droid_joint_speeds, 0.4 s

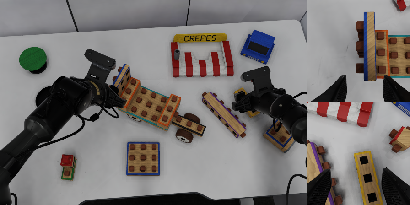R joints -5 97 -50 36 14 -52, 402 -306 99, 58 11 -81, 23 -97 3, 57. L joints -32 99 -80 7 44 -6, 394 86 190, 46 -20 -87, -47 -88 -4, 40. Camera 24 -13 940, 40 -2 -92, -6 -100 0

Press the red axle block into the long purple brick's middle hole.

[0.13, 0.18, 0.09, 0.51, -0.63, 0.16, 0.42, 0.00, 0.00, 0.00, 0.00, 0.00, 0.00, 0.59]
